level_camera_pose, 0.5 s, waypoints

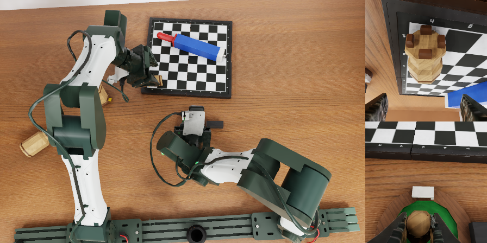R 14 859 297, 0 56 83, 100 3 -2, 23. L -94 821 436, 57 82 5, -10 1 100, 64. Camera 895, -1 94 33, 100 1 0
R504715324500556583600503498023 L476705359557582505490501600064

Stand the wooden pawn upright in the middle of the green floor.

R504718324503556583600501496000
